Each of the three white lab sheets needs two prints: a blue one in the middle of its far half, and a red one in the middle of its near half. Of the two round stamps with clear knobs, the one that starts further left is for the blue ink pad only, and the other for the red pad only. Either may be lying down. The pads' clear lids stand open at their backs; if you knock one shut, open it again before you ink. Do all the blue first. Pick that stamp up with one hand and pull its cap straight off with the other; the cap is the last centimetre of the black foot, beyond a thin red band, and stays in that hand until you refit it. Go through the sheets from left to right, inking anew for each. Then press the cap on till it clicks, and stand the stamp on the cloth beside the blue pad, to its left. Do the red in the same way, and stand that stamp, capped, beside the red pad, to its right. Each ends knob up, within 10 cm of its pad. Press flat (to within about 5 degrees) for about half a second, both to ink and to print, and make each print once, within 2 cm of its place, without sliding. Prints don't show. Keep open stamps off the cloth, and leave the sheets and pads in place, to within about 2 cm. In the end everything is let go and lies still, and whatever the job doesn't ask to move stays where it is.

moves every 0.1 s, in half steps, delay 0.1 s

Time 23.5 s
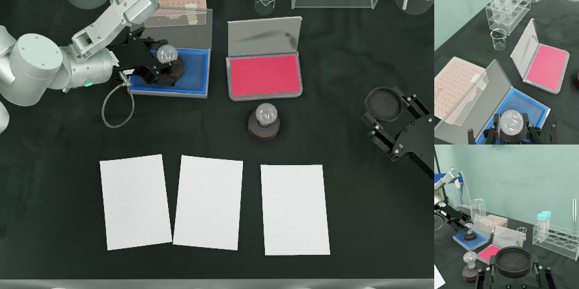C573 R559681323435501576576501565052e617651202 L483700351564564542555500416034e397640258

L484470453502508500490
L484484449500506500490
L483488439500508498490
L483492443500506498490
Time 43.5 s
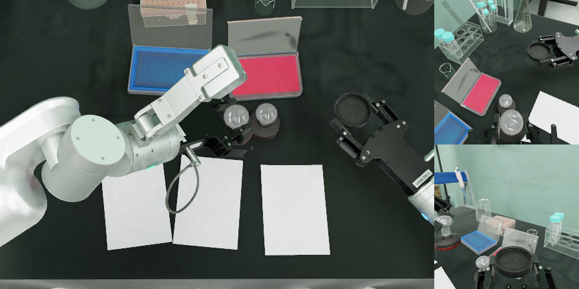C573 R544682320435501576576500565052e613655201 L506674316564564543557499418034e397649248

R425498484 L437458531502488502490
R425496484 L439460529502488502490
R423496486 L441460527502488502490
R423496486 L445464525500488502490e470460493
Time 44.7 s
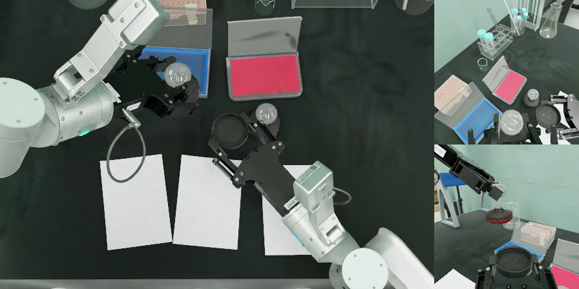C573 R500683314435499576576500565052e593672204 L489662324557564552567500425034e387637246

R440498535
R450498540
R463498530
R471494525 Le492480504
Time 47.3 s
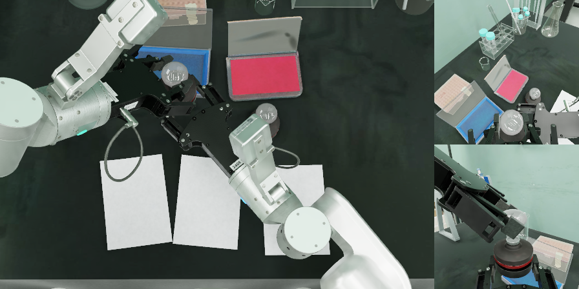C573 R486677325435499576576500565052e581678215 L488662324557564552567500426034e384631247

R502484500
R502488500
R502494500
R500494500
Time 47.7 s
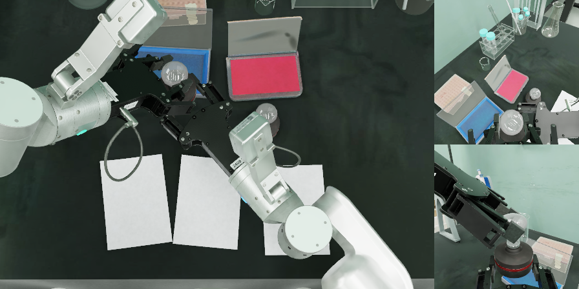C573 R486676325435500576576500565052e581678215 L488661324557563552567500426034e384631247

R500494500
R500494500
R500494500
R500496500
R500496500
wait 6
R500498500502500500514
R500498500502500500510
R500498500500500500508
R500516500 L502496504
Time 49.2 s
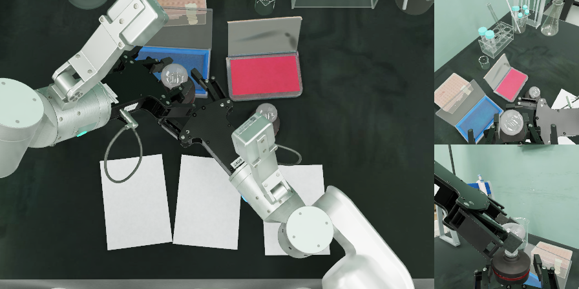C573 R486673325435497576576500565061e581678215 L488662323557564551567500425034e384631247

R500514500 L502494504
R500512500 L502496502
R515510481498500498510 L502496502
R532510460498500498510
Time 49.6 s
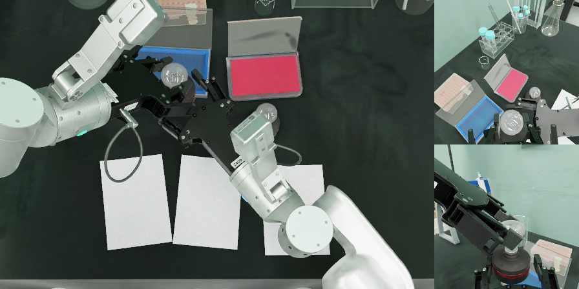C573 R486674325435498576576500565062e582678215 L488662324557564551567500426034e384631247

R552514455494498494507
R562520461489496488500
R561518469489496486500
R561522483483494483500 L485500517
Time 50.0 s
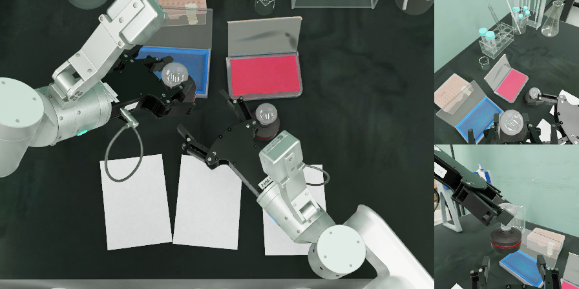C573 R497677317434507575575499566070e593673208 L488662324557564551567500426034e384631247

R566528495477492477500 L467502532
R548514504487494483500 L465504530
R536508504491496486500 L461520528
R536516502485494485500 L455534532
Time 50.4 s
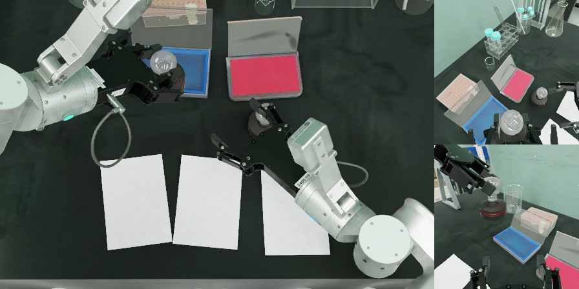C573 R507683316433524570572499569070e602667208 L484662329558563551566500425034e383629246

R540514506487494485500 L446542539
R538508508489496486500 L448548537
R534510506489496486500 L450552534
R530508507489496486500 L449554530
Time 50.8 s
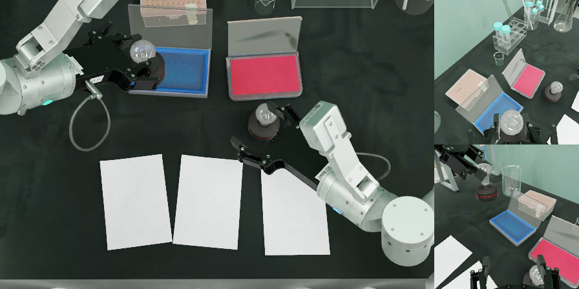C573 R514686317433536565570499572070e606664211 L476669336558563552566501425034e382628244

R528508505491496488500 L449552532
R526506505492498490500 L447552533
R524510505492498490500 L449552532
R520506505494498492500 L451552532
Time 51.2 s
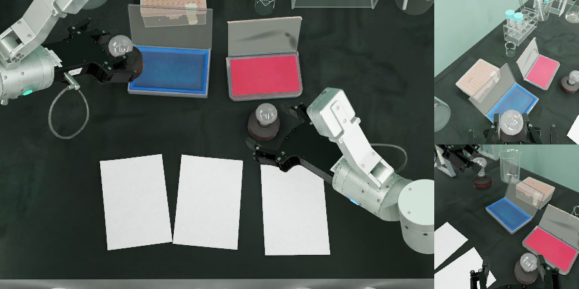C573 R519688317435546561568499573070e609661213 L466678343558563552566501425034e382629244

R520506505494498492500 L453554532
R520506503494498492500 L453552532
R518506503496498494500 L459558526
R516506503496498494500 L463564526
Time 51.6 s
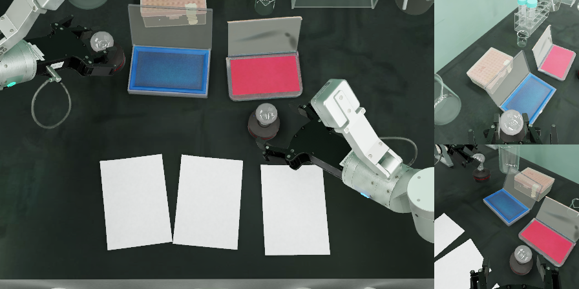C573 R522689318436552557567499575070e611659216 L458687349558563552566501425034e383630245

R514506503494498494500 L467564520
R514504503494498494500 L480564511
R514506503496498494500 L492564502
R514506501496498494500 L500552496
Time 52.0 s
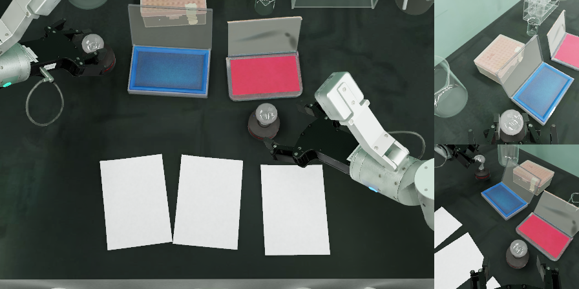C573 R525690318438556555566500575070e612658217 L452698354557563552567501426034e386633248

R514508499496498494500 L498536496
R512506501496498496500 L498516496
R512506501494498496500 L500510496
R512506501494498494500 L500504496498500502525
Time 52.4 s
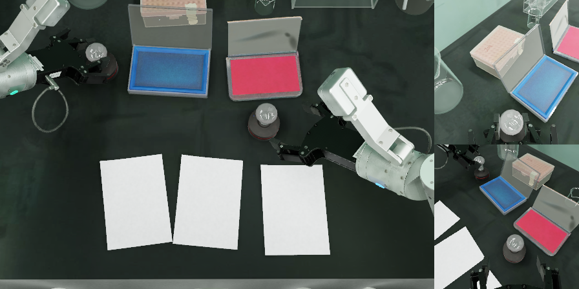C573 R528691318439560552565500576070e613656219 L452704353557564552567501426034e387635248

R512504501496498494500 L500504498498500502525
R512504501496498496500 L500502498500500500521
R512506501496500496500 L500504498500500500505
R508504502 L492488490498500500514
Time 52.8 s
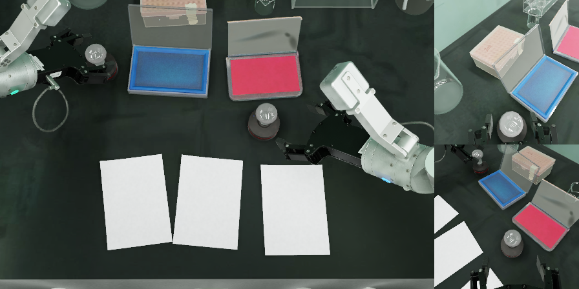C573 R530692319440563549564500577070e613655220 L453704353557564552567501426057e387635248

L483470485498498500514
L477444483500498500510
L477432483
L481442489
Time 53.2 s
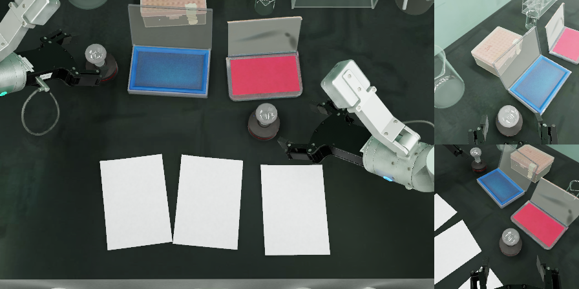C573 R531692319441564549564500577070e613655221 L450698350557565551567499426071e384632245

L488450493
L492456494
L492456496
L492464496
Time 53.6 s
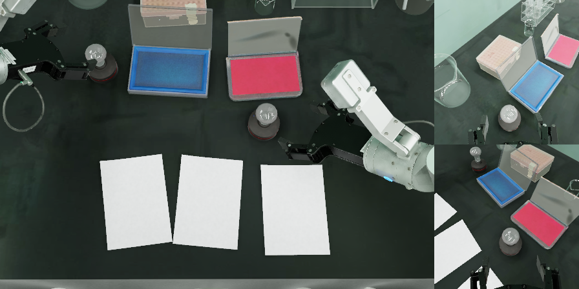C573 R531693319441564549564501577070e614655221 L448688348557565551567500426071e381628242

L494470496
L496480500
L496484500
L496484498
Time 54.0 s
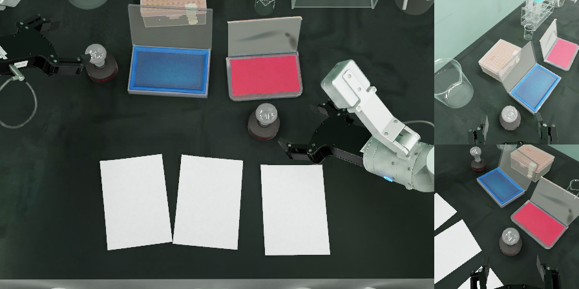C573 R531693319441564549564501577070e614655221 L447684348557564551567500426071e380626241

L496482498
L496482498
L496482498
L498486500
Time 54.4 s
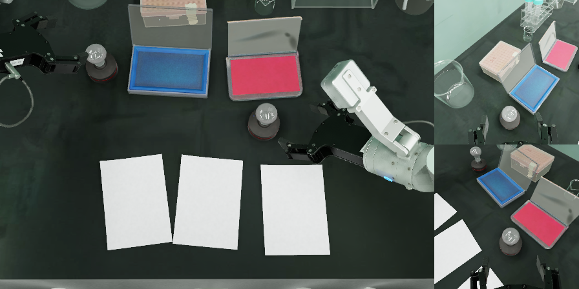C573 R531693319441564549564501577070e614655221 L446681347557564551567500426071e379625240

L498490500
L498496500
hold
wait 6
R488510509500500500486 L512498491504500498500
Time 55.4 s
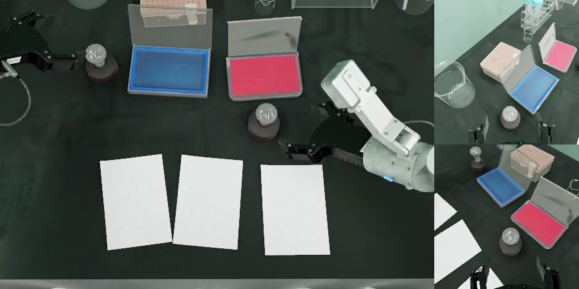C573 R531693319441564549564501577070e613655222 L446680347557564551567500426071e379624239

R477518519500500500486 L523498485506498494500
R461528530500500500484 L533504474506498492500
R454534538502500500491 L535506472508498492500
R467522526502500500495 L521506481
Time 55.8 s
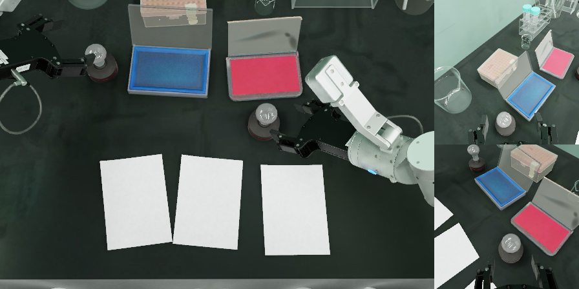C573 R526697323441565549564500577053e609658225 L450679345558559556569501427071e378625237

R477514517 L529508477504500494500
R481516519 L541504472510498490500
R479518517 L552506459509498488500
R483514515 L552510457509498488500
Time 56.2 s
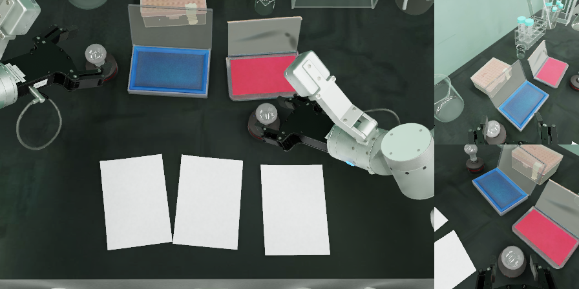C573 R521702326441565549564500577050e605661229 L457678341561552560570501428071e377625234

R490506508500500500460 L552510457509498488500
R496500504500500500460 L552512457509498488500
R498498502500500500461 L552510457509498488500
R498500500500500500467 L554510457509498488500
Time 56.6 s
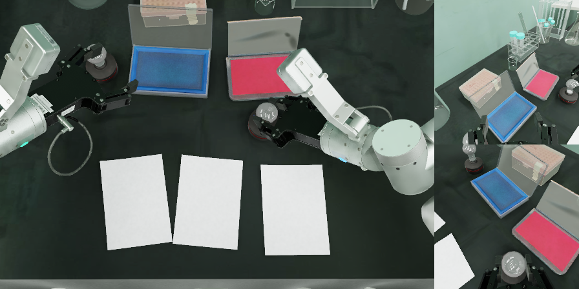C573 R520703328441565549564500577034e603662231 L466679334563540566572501430071e377627231

R498498500500500502467 L558508455509498486500
R500498500500500500467 L558508455509498486500
L558508457507498488500
L556508459507498488500
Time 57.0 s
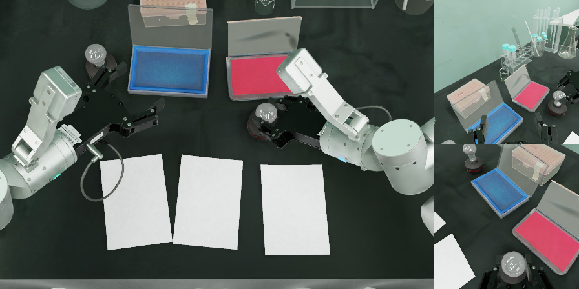C573 R519703328441565549564500577034e603662231 L476679327564529571574500433071e378632230

R498476502 L556506459509498486500
R498454502 L554508459509498486500
R494430502 L546508464506500490500
R490424498 L537506470504500492500
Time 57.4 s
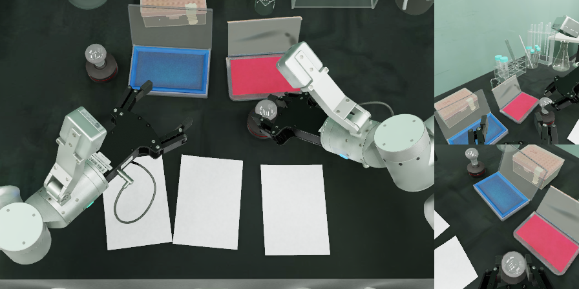C573 R519698327441565548564501577034e603662232 L486679320565518574575499434071e381638230

R488428499 L529504479506498492500
R484430497 L531504481504500492500e518532493
R480428495 L529508483504500494500
R476430495 L525504485504498494500
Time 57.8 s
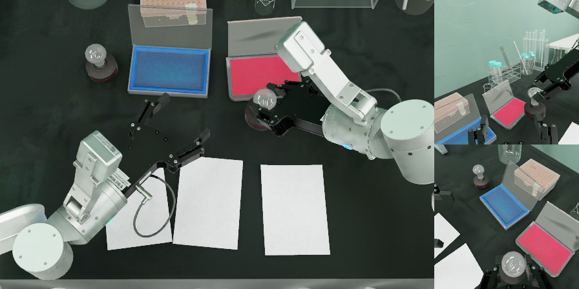C573 R517684326442566548564501577034e603661235 L491679316565511575576498435071e384643230

R476430495e495488528 L525504487504498494500
R476426493e494486532 L527504487504498494500
R480434495 L524506489
R480442497 L526506491502500496500
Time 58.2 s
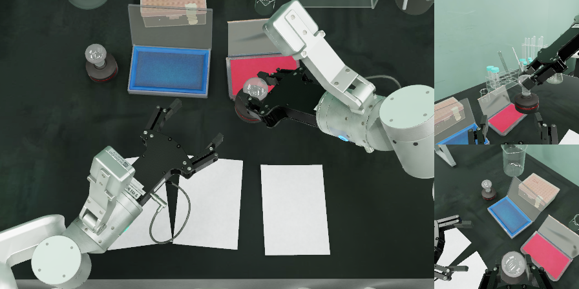C573 R512671325442565548564501577034e601659241 L496679314564506576577497436071e387648230

R484450497 L528504497504500496500
R494470498 L530504499504500494500
R500488502 L530504499
Re520476503 L530504505502498496500
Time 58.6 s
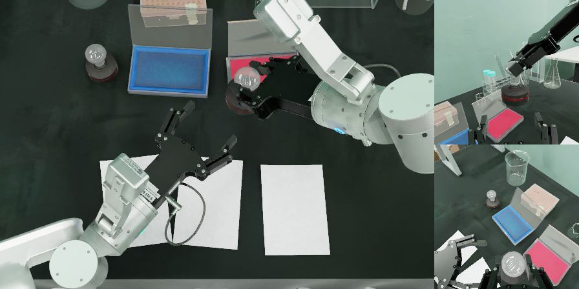C573 R509663324441564549564500577034e602654246 L501680314564502577577496436071e392653231

Re526470503 L533502512
R506502504 L531502517
R504500502 L525502517
Re520474501 L521502517
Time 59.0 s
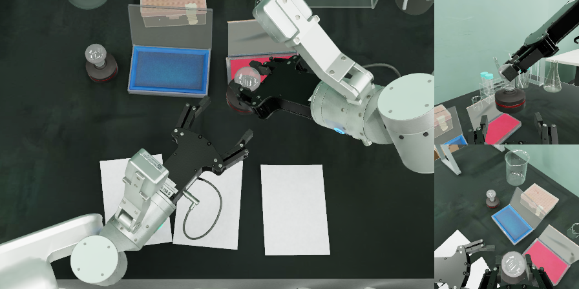C573 R509663324441565549564500577034e605651247 L507680317564501577577496437071e396656233

Re526464503 L517500515
R506502502 L515498515
L513500513
Re522468503 L511500512
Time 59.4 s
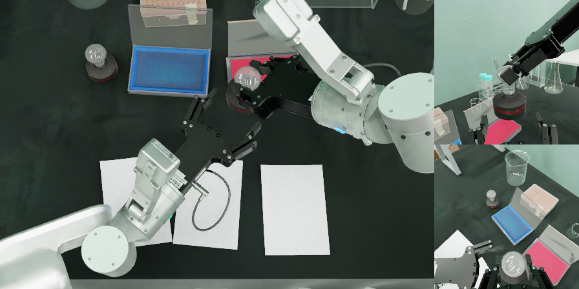C573 R509663324441565549564500577034e607648247 L509680320564501577577496437071e398658235

Re526460505 L510500510
R506498504 L510500510
L510500510
L510500510
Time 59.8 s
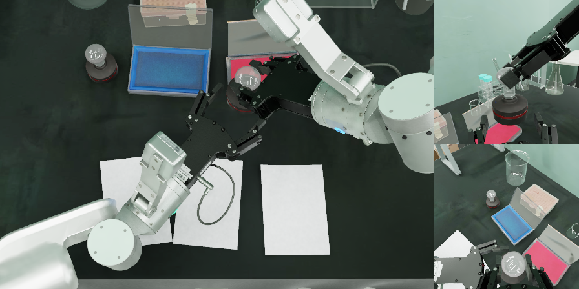C573 R510663324441565549564500577034e609643248 L511680322564501577577496437071e400659237

Re518466503 L510500510
Re520462503 L510500510
R506500504 L510500510
L508500506
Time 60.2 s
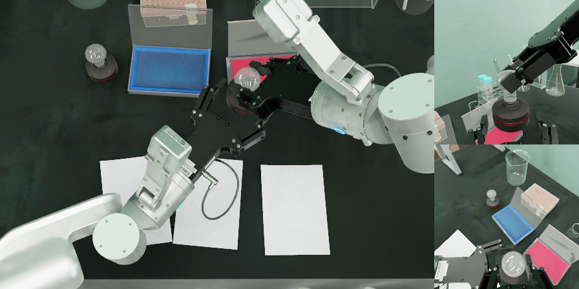C573 R510663324441565549564500577034e611640248 L512680323564501577577496437071e401659238

L504500502
hold
hold
hold
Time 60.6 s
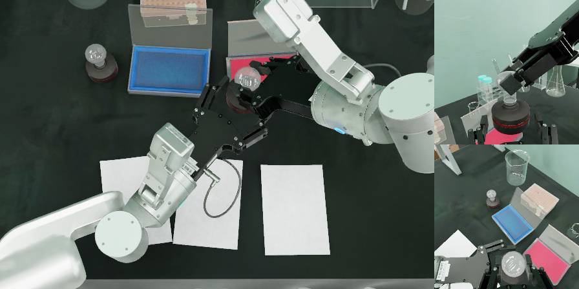C573 R510663324441565549564500577034e611639248 L513680324564501577577496437071e402659238

hold
hold
hold
L502498502
L500496502500500498500
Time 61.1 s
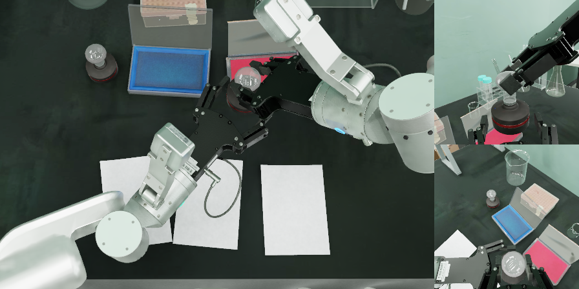C573 R510663324441565549564500577034e611639248 L513680324564501577577496437071e402659238

L500496502500500498460
Re506490500 L500500500500500498460
Re506490500 L500500500500500500460
L500500500500500500460
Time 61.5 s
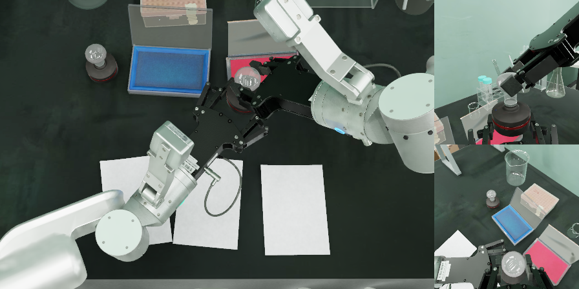C573 R510663324441565549564500577034e612638248 L513679324564500577577495437051e402660238

L500500500500500500460
L500500500500500500460
hold
hold
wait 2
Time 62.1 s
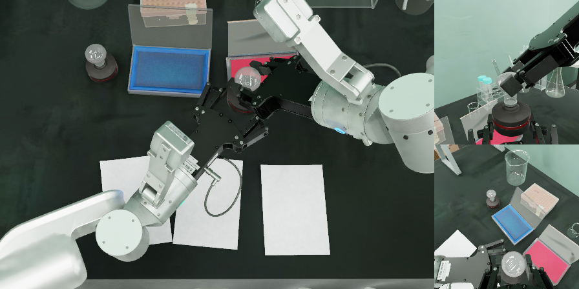C573 R510664324441565549564500577034e612638249 L513680324564500577577495436051e402660238

L500506500
L500512500
L500518498
L500522498
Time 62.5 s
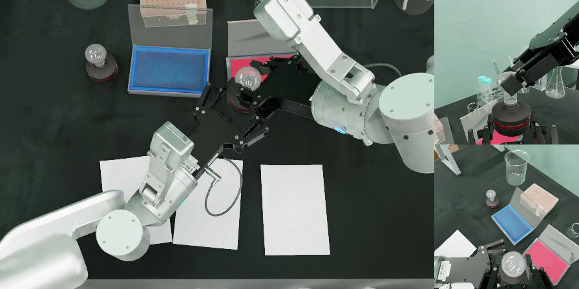C573 R510663324441565549564500577034e612638249 L513680324564499577577495436051e403660238

L500522498
L502518498
L502512496
L502506496
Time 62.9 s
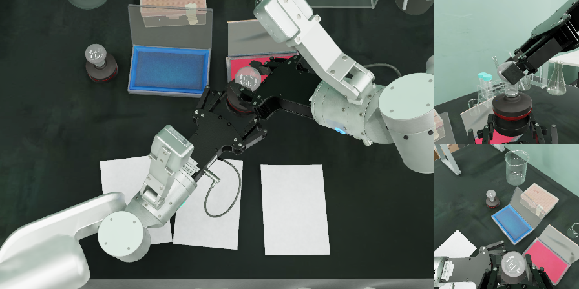C573 R510664324441565549564500577034e612638249 L512684325563500577577495437051e403660238

L502502498
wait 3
R505500518502498502490 L483500481
R510498536502496500490 L466500464
R520508549500498498490 L442502463
